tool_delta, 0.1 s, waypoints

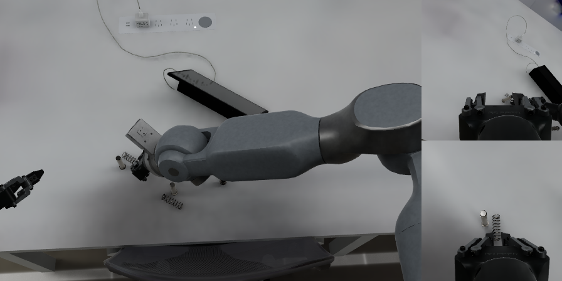R -172 982 369, -41 87 28, 57 0 82, 15. L -336 788 266, 22 71 67, 86 -47 22, 52. Camera 1002, 0 92 40, 100 0 0

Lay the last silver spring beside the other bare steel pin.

R500501502500500499516 L500500499500500500501
